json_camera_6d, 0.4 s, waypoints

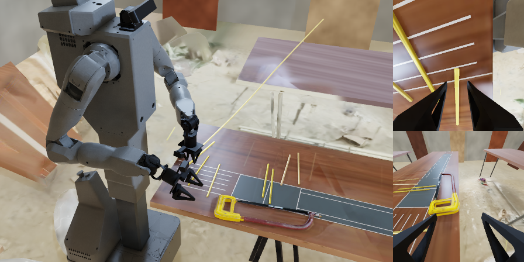R -1 240 1730, 87 48 -5, -35 54 -77, 89. L -26 137 2069, 1 83 56, -81 -32 49, 42. Camera 1298, 0 -83 -56
{"right": {"position": [-0.001, 0.240, 1.730], "rotation": [0.339, -0.689, -0.641, -0.346, 0.542, -0.766], "gripper": 0.089}, "left": {"position": [-0.026, 0.137, 2.069], "rotation": [-0.585, 0.464, -0.665, -0.811, -0.321, 0.489], "gripper": 0.042}}

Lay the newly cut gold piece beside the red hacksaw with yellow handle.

{"right": {"position": [0.000, 0.239, 1.729], "rotation": [0.339, -0.689, -0.641, -0.346, 0.542, -0.766], "gripper": 0.089}, "left": {"position": [-0.030, 0.144, 2.074], "rotation": [-0.586, 0.459, -0.667, -0.810, -0.331, 0.484], "gripper": 0.000}}
